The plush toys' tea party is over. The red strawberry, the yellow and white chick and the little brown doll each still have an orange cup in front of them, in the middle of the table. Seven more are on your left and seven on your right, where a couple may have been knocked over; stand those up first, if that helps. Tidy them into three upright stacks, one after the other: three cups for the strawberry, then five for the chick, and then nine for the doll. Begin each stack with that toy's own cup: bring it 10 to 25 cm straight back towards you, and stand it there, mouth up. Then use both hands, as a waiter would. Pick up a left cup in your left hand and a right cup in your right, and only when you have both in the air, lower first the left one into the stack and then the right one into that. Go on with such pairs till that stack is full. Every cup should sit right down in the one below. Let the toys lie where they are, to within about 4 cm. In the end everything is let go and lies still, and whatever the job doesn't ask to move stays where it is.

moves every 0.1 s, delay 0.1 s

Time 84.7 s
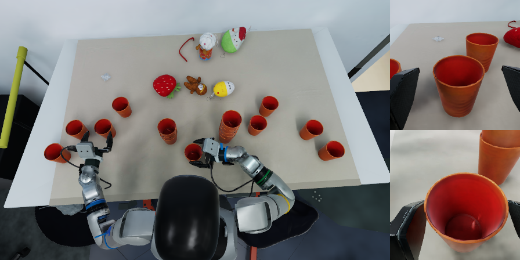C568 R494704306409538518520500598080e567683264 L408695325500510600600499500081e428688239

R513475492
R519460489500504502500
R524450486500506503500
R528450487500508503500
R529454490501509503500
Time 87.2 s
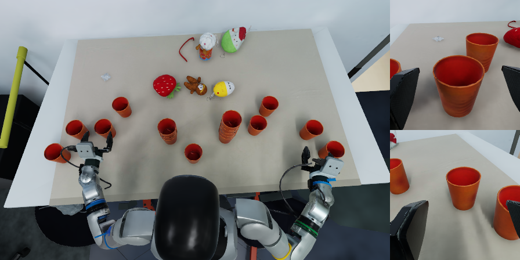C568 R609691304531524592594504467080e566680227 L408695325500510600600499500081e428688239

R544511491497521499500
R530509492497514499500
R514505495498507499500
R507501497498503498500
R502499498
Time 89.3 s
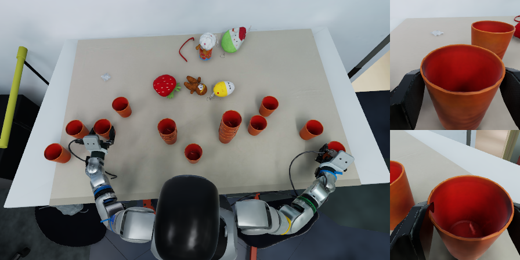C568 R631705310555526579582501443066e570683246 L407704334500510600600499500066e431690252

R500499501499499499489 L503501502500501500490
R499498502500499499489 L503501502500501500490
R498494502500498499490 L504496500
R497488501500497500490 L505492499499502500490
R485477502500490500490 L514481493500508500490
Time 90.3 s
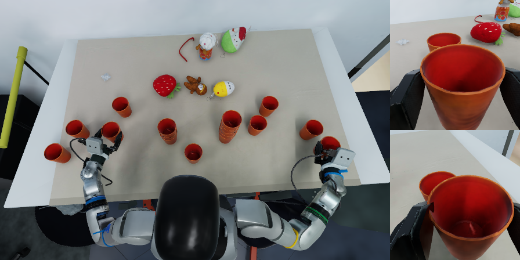C568 R615690310523528593597499476066e572676236 L423694325529513595596499471066e426686240

R428470508502462502490 L566471465503530498490
R427476506502462502490 L566476462502531498490
R425480502502463502490 L566480462502530498490
R425484498501464501490 L566481463502530499490
R424484493501465501490 L570484472501526499490
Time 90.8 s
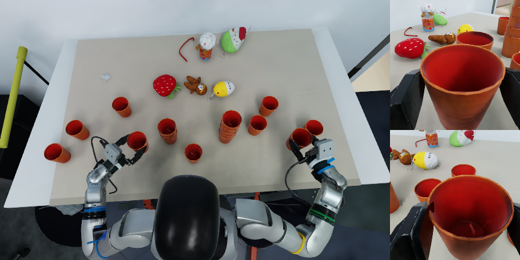C568 R583680313466527590594501535066e575670233 L452683310569510572572499431066e424682234

R425484489501466501490 L572487480500522499490
R426483486501468502490 L574491493499515498490
R426482484501469502490 L574497502498510499490
R427481485500470502490 L565505502497508500490
R427480487500470502490 L556513499496507501490
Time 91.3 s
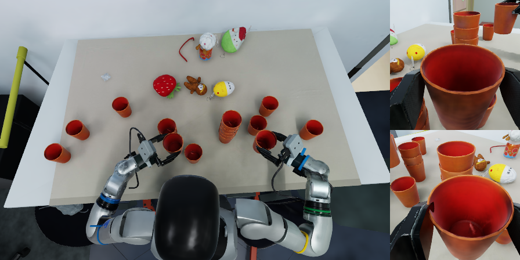C568 R549673307426527561564500577066e576666235 L484677307586507550550501413066e424684244

R437486493499476502490 L538515496496505501490
R446492497499481503490e505497530 L526511495498505501490
R464498500498489503490e502501522 L512507497
R477501500497494503490 L505502500
R490502501497498502490
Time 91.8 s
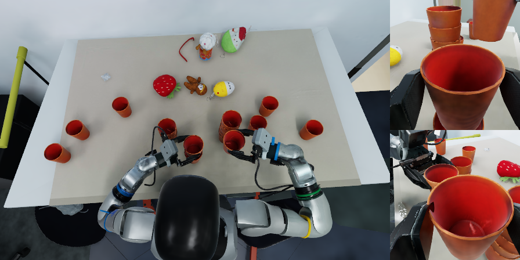C568 R525668304410526534534499594066e579663246 L498681306590510542543499410066e429689253

R497499501
R501498502
R502497502
R502497502
R502497503
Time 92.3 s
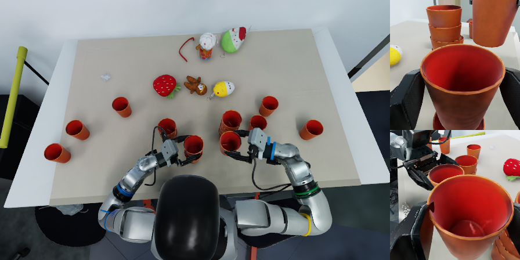C568 R523669304409527531533501595066e579663248 L498681306590510542543499410066e429689253

R502497503
R501497502
hold
hold
hold
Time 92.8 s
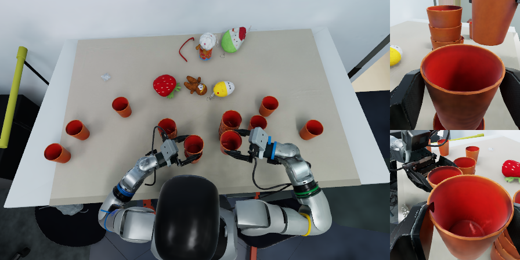C568 R523668304409526532533501594066e579663248 L498681306590509542543499410066e429689253

hold
L500502500
L499504500
L499509499
L500512499
L501514499
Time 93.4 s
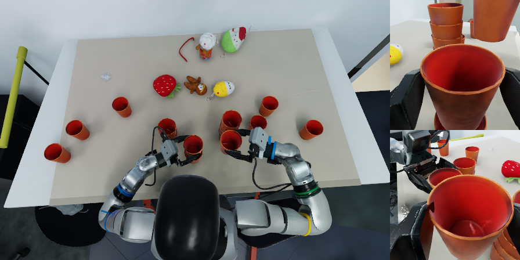C568 R523668304409525532533501594066e579663248 L498682306590509543543499410066e430689252

L501515499
L500519498
L500523498
L500524498
L501523499
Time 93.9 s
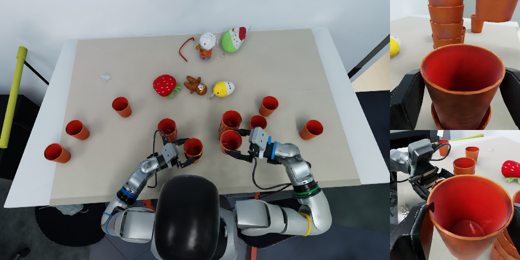C568 R523668304409525532533501594066e579663248 L498689306590509543544499410066e431691249

L501517498
L501512498
L501506497500500500517
L501503497500500500517
L501501497500500500512
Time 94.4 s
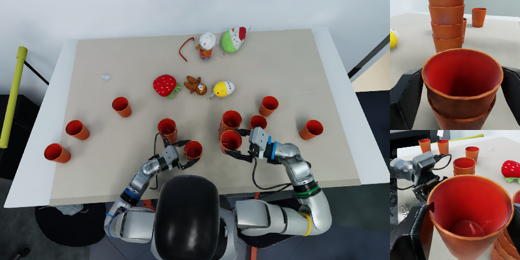C568 R523668304409525532533501594066e579663248 L498696306590509544544499410075e434693248

L501500498
L501500498
L501500497
L501500498
R495501500 L498498498
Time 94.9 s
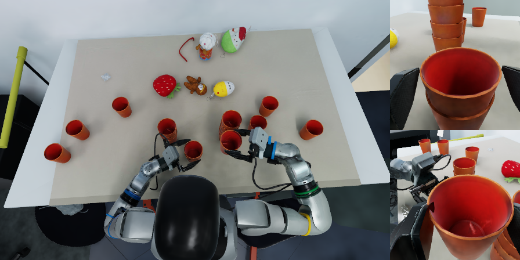C568 R523668304409525532533501594066e579663248 L498696306589509544544500410081e433693247

R490501501500498500490 L494496497
R477504501499494499490 L485491494
R468507501498491499490 L478485492
R458512500497489499490 L467477490500499499500
R453518500496489499490 L459471489501497498500
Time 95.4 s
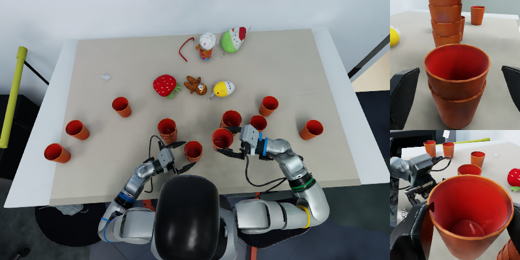C568 R516667305407525528528498596066e579663254 L494695303589511544544500410081e430691244

R451521499495489498490 L452469494501494498500
R453524498495490497490 L449469500502492498500
R465521498496493497490 L449477512503488499500
R478517499497496497490 L450484522503484499500
R491511501499498497490 L449495538500478500500
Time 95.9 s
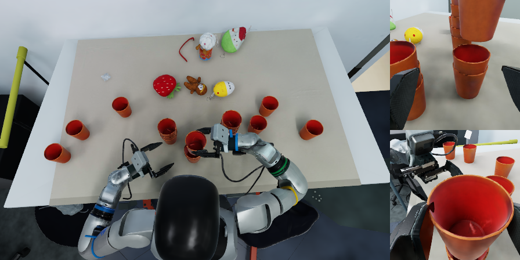C568 R495672305404525510511502599066e571670271 L472685301584511553554499416081e422680234

R496505501 L447503548498474502500
R499503501 L445509555496472503500
L444511556494472504500
L444514556491471505500
L444518555489471505500
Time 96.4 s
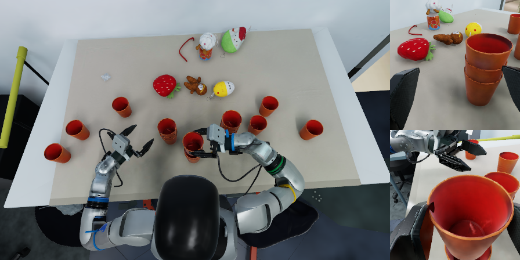C568 R493674305404527509510502599066e570671273 L451686323558515580581500441081e422681241

L444520553488470505500
L443522551488470504500
L447521542488472504500
L451519533489475503500
L463516520492482502500
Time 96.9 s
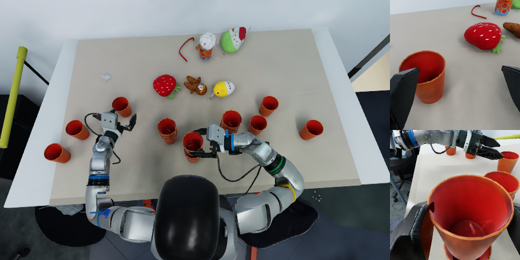C568 R493674305404527509510502599066e570671273 L430692345521529593598498479081e423680257

L472511512495488501500
L483505505497493501500
L490500502499496501500
L495498501
L496496501
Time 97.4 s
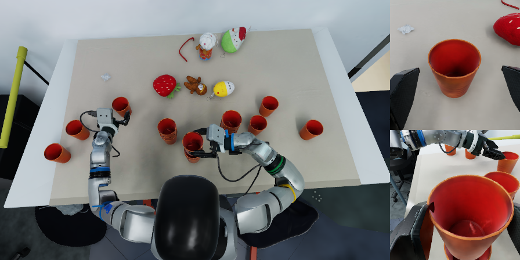C568 R493674305404527509510502599066e570671273 L422697349508536593600498492081e425680262

L496496501
L496496501
L496496501
L496496501
L497497501
L499498501
hold
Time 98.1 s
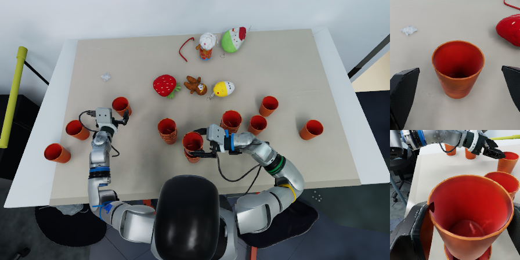C568 R493674305404527509510502599066e570671273 L421696349507536593600499493081e425680262

hold
hold
R500502501
R500505501
R500509501
R500513501
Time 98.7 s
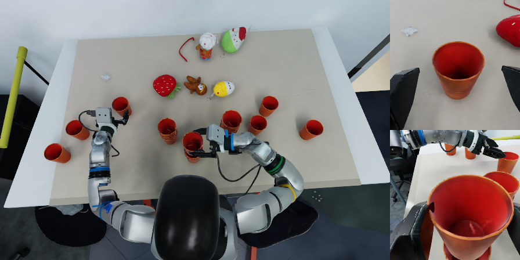C568 R493675305404527509510501599066e570672273 L421696349507535593600499493081e425680262

R500515500
R501515500
R501519500
R500522500
R500524500
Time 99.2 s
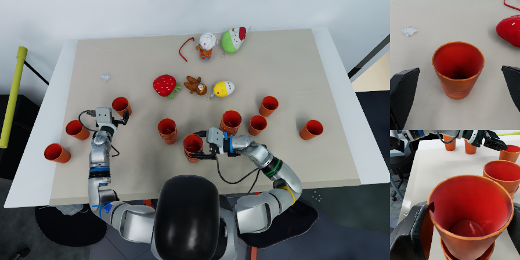C568 R493682305404527509510502599066e569675271 L421696349507535593600499493081e425680262

R500524500
R500518499
R500513499
R500507499500500499516
R500503499500500499516
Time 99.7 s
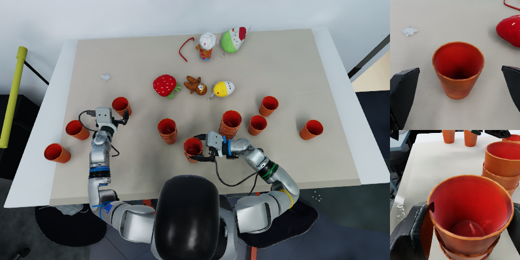C568 R493689306404527510510501599068e568678268 L421696349507535593600499493081e425680262

R500502498500500499511
R500501498
R500501498
R500501498
R500501498
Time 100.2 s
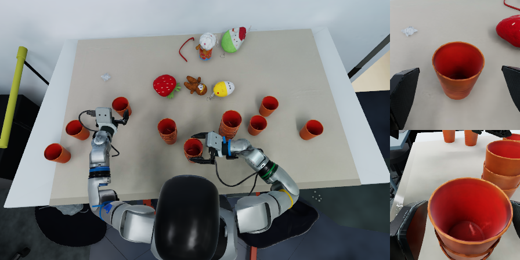C568 R493690306404527510510501599080e568678268 L421696349507535593600499493081e425680262

R502498498
R505495498
R505483498499502500500
R503472499499504499500
R501459498499507498500
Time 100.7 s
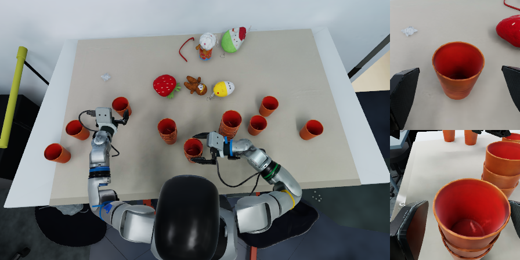C568 R494688305405529510511501599080e569677268 L421696349507535593600499493081e425680262

R501452498499509497500
R506452499498510497500
R511457500497511497500
R523466504497512498500
R531471506497513499500
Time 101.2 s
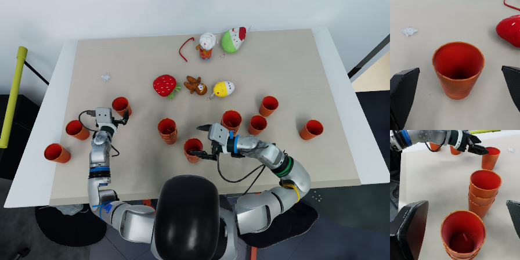C568 R497668306409534524526499597080e573666271 L421696349507535593600499493081e425680262

R542481512499514501500
R549488515500514503500
R558497518502514504500
R564500522506515503500
R568510524507516501500
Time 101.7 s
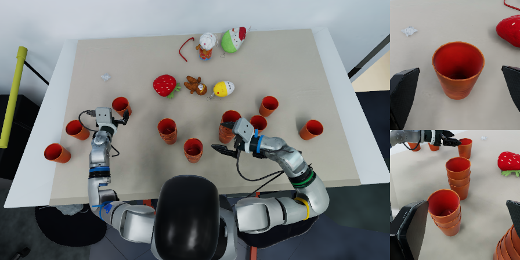C568 R517666310415536539544506589080e579661258 L421696349507535593600499493081e425680262

R569517525507517500500
R565529524505519498500
R562538523502521497500
R556546523499521495500
R553551523497522494500
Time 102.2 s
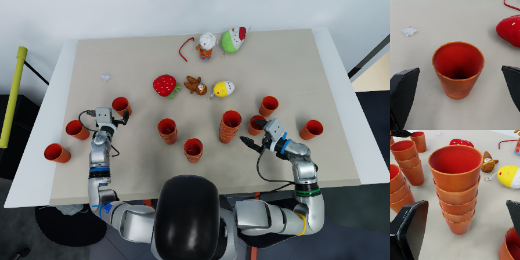C568 R544678320430533563567503574080e577670248 L421696349507535593600499493081e425680262

R548545520496520494500
R545536518496519495500
R534522513497514497500
R525514508497511498500
R514506503499506499500
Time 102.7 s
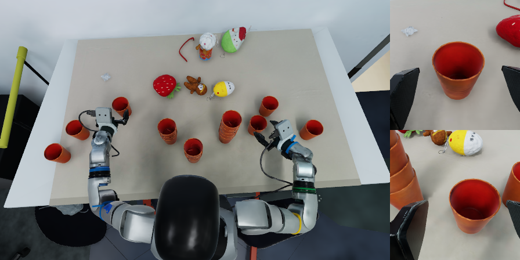C568 R561694328450541577584501554080e575674249 L421696349507535593600499493081e425680262

R507503501
R503501500
R503500500
R502500500
R502500500
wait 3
L500502502
L500504504
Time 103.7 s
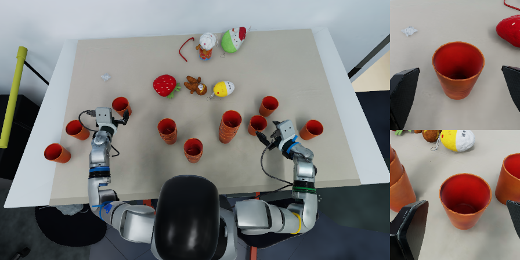C568 R563695328453542578586501551080e575675249 L421696350507535593600499493081e425680263

R499502502 L501509510
R498504504 L503515514
R494511511 L502518517
R490517515 L501521516
R488521517 L501519514
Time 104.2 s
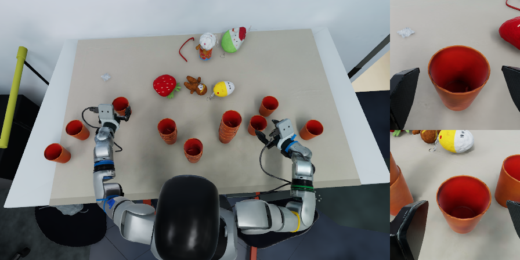C568 R563697331454541579586501550080e574676251 L422699355507534594600498493081e428680268

R488523517 L501518511
R491518513 L501513507
R494514508 L502509504
R496508503499499499474 L503505501500502501474
R496503502500499500474 L504503501500502500474
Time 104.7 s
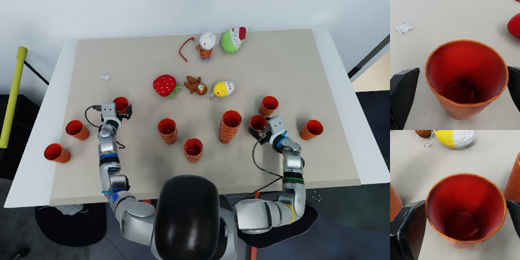C568 R559704337454542579587501550075e571680256 L421705359506535593600499494076e432679274

R496500501500499500486 L504501501500501500485
R496500501500499500489 L504501501500501500490
R496500501500499500489 L505501501500501500490
R496500501500499500489 L504501501500501500490
R497494501 L503497500
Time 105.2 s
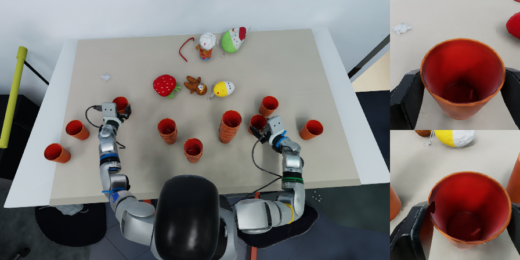C568 R559704337454542579587500550066e571680257 L422705359507535593600499493066e432679274

R498489500 L503493499500502500490
R498472501500498500490 L509479496500507500490
R499457502 L512467493500511500490
R496442503501495501490 L526455487501520498490
R492433504501492501490 L536449482501527497490
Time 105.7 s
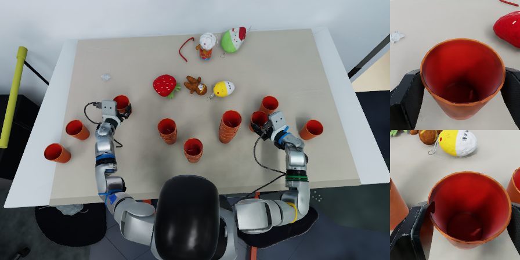C568 R558695337453543577585500552066e573675259 L425698358516537592598501482066e429677272

R486429504500487501490 L544448475501531497490
R482432502498483502490 L548450472500532498490
R475442495497481502490 L552455467500532498490
R471451489496480501490 L553459465500531497490
R463464482496480501490 L555465461500531497490
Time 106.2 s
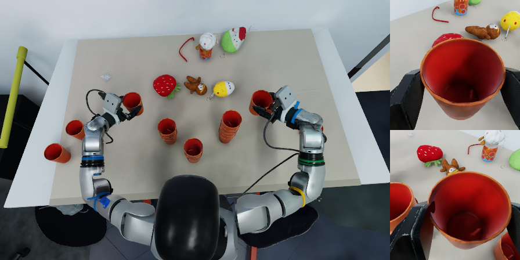C568 R550662339436540565570497571066e576659269 L445678346556537574580500440066e422669269

R459471478496480500490 L555467460500531498490
R450485471496477500490 L555473457500530498490
R443490466498474500490 L555478456500530498490
R447499466498475500490 L554486453499529498490
R454501469499478500490 L553489453500529499490
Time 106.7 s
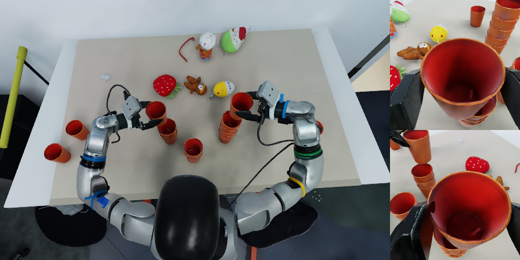C568 R531652329419542541545499589066e574653275 L467667331582536544548499412066e421665270

R469502478499485501490 L553497452499528499490
R479501486500490501490 L552500453499526499490
R491499494500496501490 L544505459499522499490
R496499498 L537506466499517499490
R499498500 L525505479499511499490
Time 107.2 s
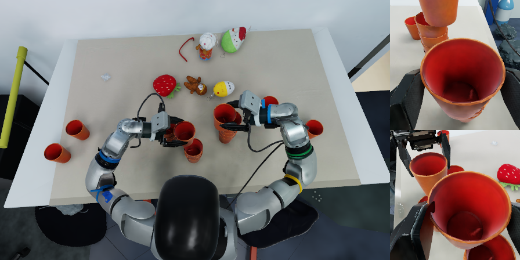C568 R518653320412543521523501597066e572655278 L492666310593535504505499400066e426667275

R500497500 L517503486499507499490
R500497500 L507500495499503499490
R500497500 L503498499
R500497501 L500497501
R500498501 L500497502
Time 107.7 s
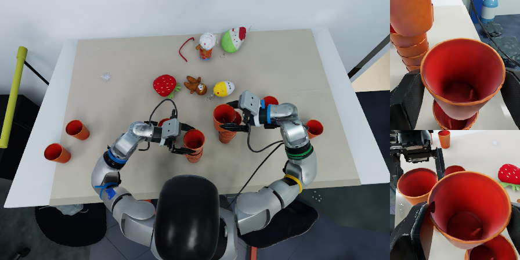C568 R518653319412543520523501597066e572655278 L498668304593536495496498400066e428669278

L499497502
L499497502
L499497501
L500497501
hold
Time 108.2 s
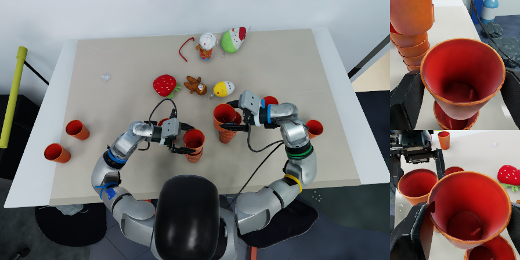C568 R518652319412542521523501597066e572655278 L498667305593535496496498400066e428669278

hold
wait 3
L499502501502500500490
L498504501503500501490
L498509501503500501490
L498512502503499502490
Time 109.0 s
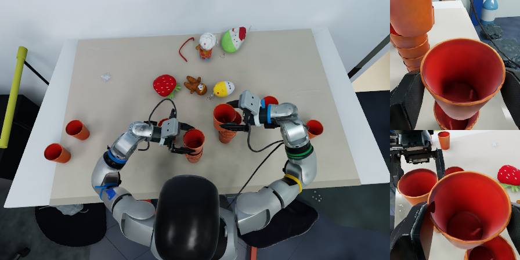C568 R518652319412542521523501597066e572655278 L498667305594534495496498400066e428669277

L499515501
L500516500
L500520500
L500523500
L500526500
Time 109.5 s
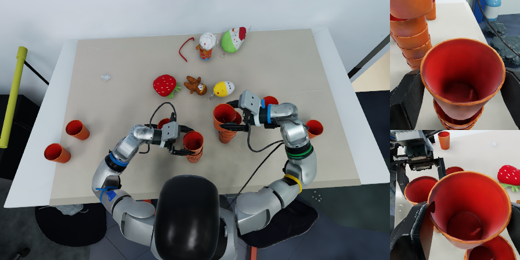C568 R518652319412542521523501597066e572655278 L497674305594535497497500400066e428673275

L500526500
L500520500
L500514500
R496501497500498500490 L500508499501501501517
R492501495500496500490 L500505499500501501517
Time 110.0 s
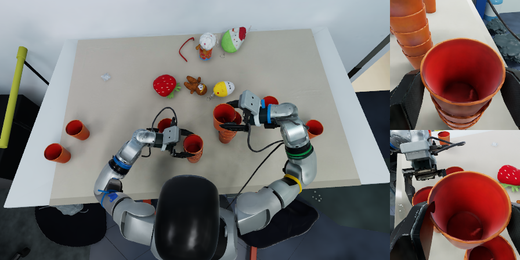C568 R518652319412542520523501597066e572655278 L497682306594535498497501400068e428677272

R483504488500492500490 L497501499500501501512
R474507482501489499490 L494499499
R463512476501487499490 L483493500
R457515473500487499490 L475487500
R459515475500489499490 L460481501500497499500
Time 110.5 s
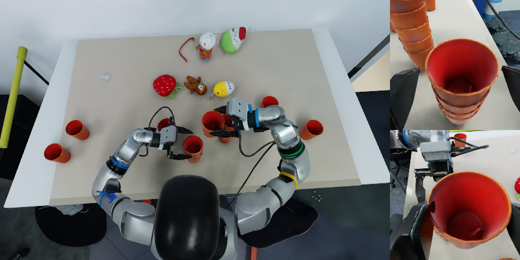C568 R507655313409541508509500600066e569658281 L493681306593536497497500400081e426675270

R464514479500491498490 L450476502500495497500
R475510486500495498490 L441477504501490496500
R484507491500497498490 L438477505502487494500
R493505496 L436486505503480494500
R497503498 L436491507505475493500
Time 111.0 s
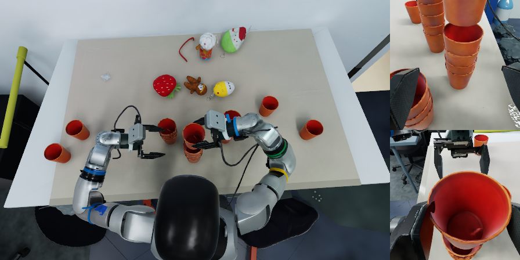C568 R495659306409541499499500600066e563662286 L472675306594533508509497400081e418669260

R499502499 L437499507506469494500
L438503507507466495500
L438508506505464499500
L438511505504463502500
L436511502501463504500
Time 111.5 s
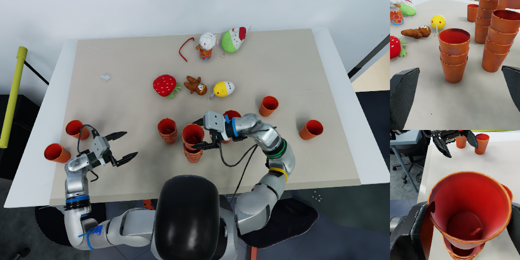C568 R494659305409541499499500600066e563663286 L444678308582523552554497416081e417673240

L435511500499463505500
L434511498496463505500
L433513496495463504500
L434515494495463503500
L434517493495462503500
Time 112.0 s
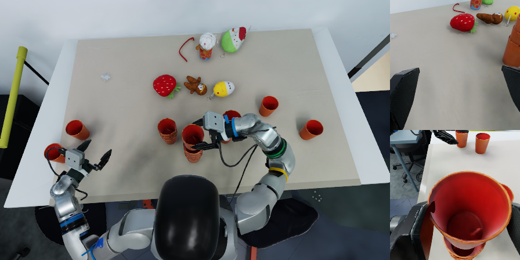C568 R494660305409542498498500600066e563662287 L414684307535527590594498465081e421676228

L435518490495462502500
L435519488495462502500
L436518488495463501500
L437517488495463501500
L444516488495468501500
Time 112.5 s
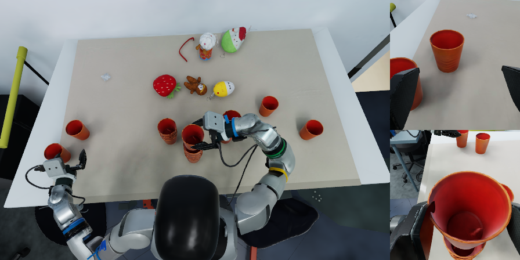C568 R494660305409542498498500600066e563662287 L389690304485531594599497517081e424679227

L452516489495472501500
L466512491495481502500
L478509494495488502500
L489505496495495502500
L496502498496498502500
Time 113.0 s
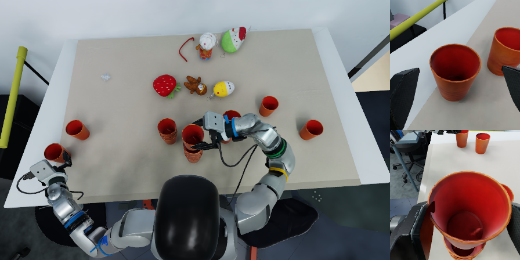C568 R494660305409542498498500600066e563662287 L369695301451534580584495554081e424682233

L499501499496500503500
L501500500497501503500
L501500500497502503500
L501500500498501503500
hold
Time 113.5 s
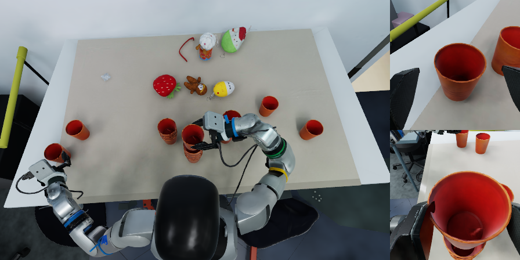C568 R494660305409542498498500600066e563662287 L369696301449535579583497555081e424682233

hold
hold
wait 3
R500502500
R500505500500500498490
R500509500
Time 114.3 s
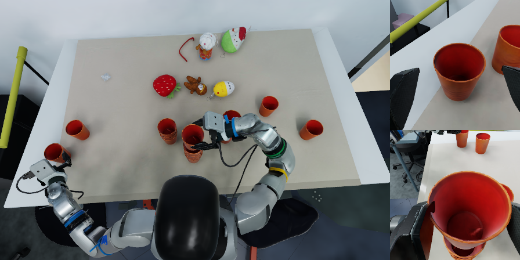C568 R494660305409542498498500600066e563663286 L369696301449535579584499555081e424682233

R500513500
R501514501
R501515501
R500518501
R500522500
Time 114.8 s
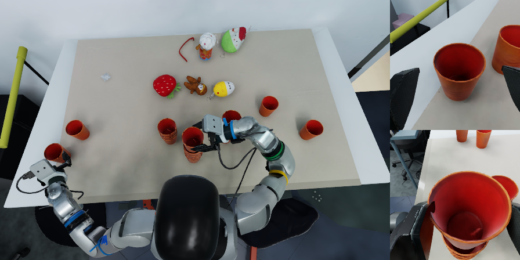C568 R494666305410543498498501600066e564666285 L369696301449535579584499555081e424682233

R501523500
R500522500
R500516500
R500511500
R500505499501499501516
